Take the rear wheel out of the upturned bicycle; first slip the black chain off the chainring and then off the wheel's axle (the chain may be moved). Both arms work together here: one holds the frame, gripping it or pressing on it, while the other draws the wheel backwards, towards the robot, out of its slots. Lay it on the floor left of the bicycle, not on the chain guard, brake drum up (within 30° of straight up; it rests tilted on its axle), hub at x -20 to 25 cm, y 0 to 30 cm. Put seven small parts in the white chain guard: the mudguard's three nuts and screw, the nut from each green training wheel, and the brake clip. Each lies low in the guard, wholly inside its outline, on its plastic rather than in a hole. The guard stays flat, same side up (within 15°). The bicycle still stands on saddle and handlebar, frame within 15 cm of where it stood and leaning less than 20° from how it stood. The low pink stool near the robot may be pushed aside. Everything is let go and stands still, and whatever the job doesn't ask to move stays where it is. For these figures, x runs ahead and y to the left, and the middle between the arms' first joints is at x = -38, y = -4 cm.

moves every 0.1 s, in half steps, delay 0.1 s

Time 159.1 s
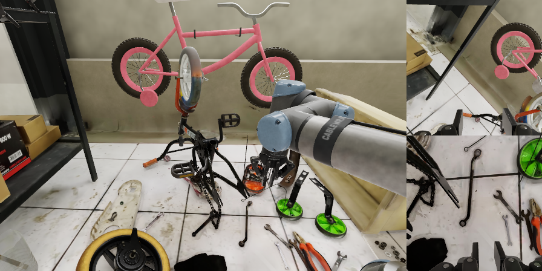C527 R549612386495600501599505489021 L400492384483555582569448550048

R515502494
R506502497
hold
hold
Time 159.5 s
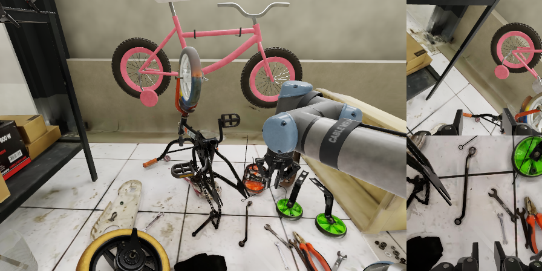C527 R552612385495600500599505488021 L400492384483555582569448550048

hold
R507510511
R519536537
R541576572500502502500
R573622607
R610666628499504504500
R597642604
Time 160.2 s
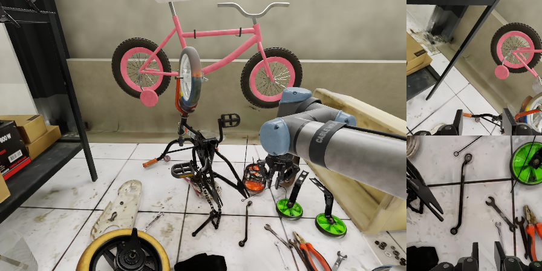C527 R556620392495600500599505488021 L400492384483555582569448550048

R626666600
R648680584499504504500
R623646561
R637652548
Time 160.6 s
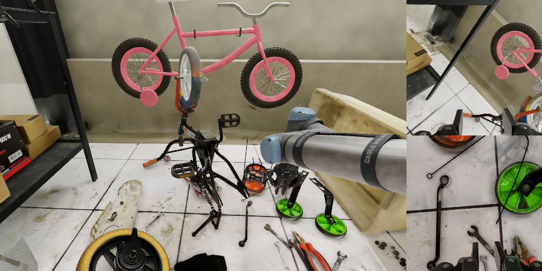C527 R571639405493600500599507486021 L400492384483555582569448550048

R631642532
R612620521502502502500
R581586511
R550554505
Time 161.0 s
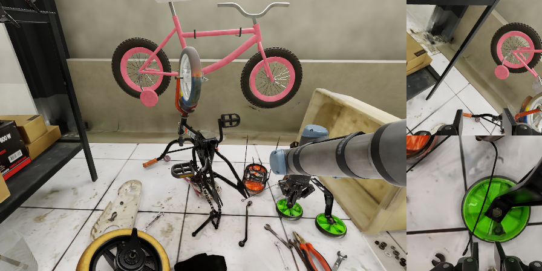C527 R586656410492600500599508486021 L400492384483555582569448550048

R526530501
R512514502
R506508501
R502504500
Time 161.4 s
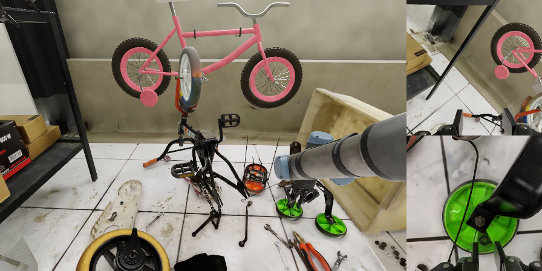C527 R590661410492600501599508485021 L400492384483555582569448550048

hold
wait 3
R498508502
R498518502
R498528502500502500500
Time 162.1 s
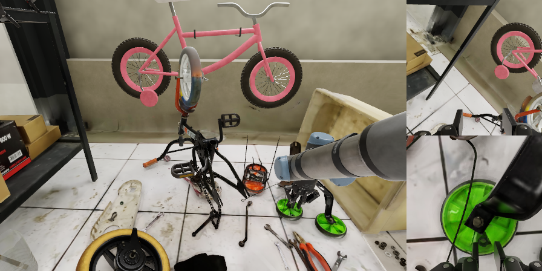C527 R591662410492600501599508485021 L400492384483555582569448550048

R497534504
R498538502500504500500
R496540501
R496538501
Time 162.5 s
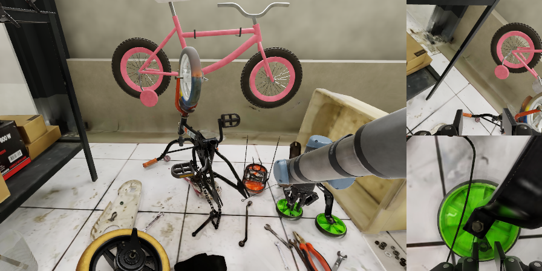C527 R591665410492600501598508484021 L400492384483555582569448550048

R496536501
R496532501
R498528502
R498520502
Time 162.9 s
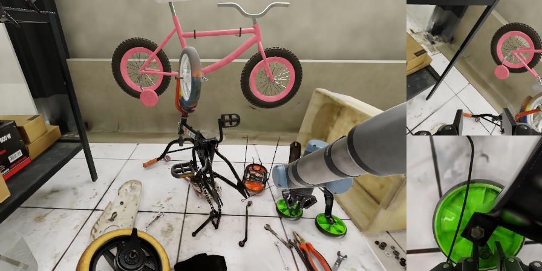C527 R590670410492600501598508483021 L400492384483555582569448550048

R498514500
R498508500
R498504500
R498502500500500500478
